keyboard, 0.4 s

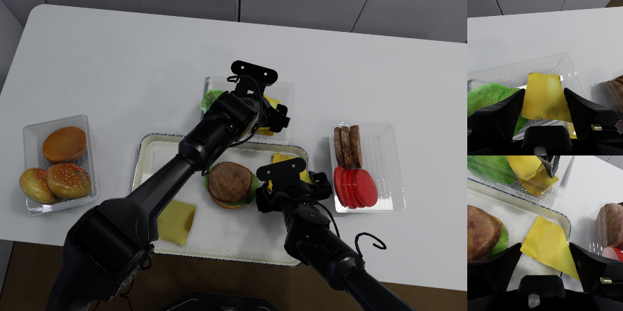R 123 728 192, 3 81 59, 96 -18 20, 90. L 66 693 344, 29 84 47, 92 -11 -37, 72. Camera 759, 1 95 33, 100 -1 0

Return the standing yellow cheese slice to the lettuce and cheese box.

R> x3 L> r1 s2 z12
